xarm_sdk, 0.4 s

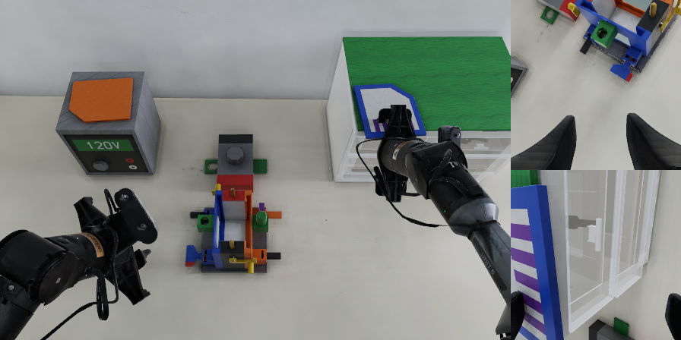R 428 -231 226, 63 1 -77, -77 0 -63, 99. L 227 192 256, 44 -19 -87, -78 -57 -27, 36. Camera 4 4 865, 51 0 -86, 1 -100 0
right.set_servo_cartesian([427.5, -230.8, 225.8, -140.7, 0.4, -89.3])
right.set_gripper_position(850)
left.set_servo_cartesian([226.9, 192.2, 255.9, -162.9, -23.8, -60.7])
left.set_gripper_position(307)

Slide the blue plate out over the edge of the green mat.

right.set_servo_cartesian([418.5, -230.7, 215.2, -142.7, 0.0, -88.9])
right.set_gripper_position(847)
left.set_servo_cartesian([227.0, 192.2, 256.0, -162.9, -23.8, -60.7])
left.set_gripper_position(309)
